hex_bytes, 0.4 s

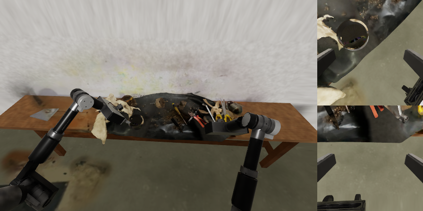R 299 593 432, 2 88 47, 100 0 -4, 82. L -193 582 526, 42 84 35, 64 0 -77, 82. Base. Camera 804, 0 68 73, 100 0 0

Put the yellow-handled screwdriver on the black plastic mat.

8008008008008008000018008008008008008000009047F582B
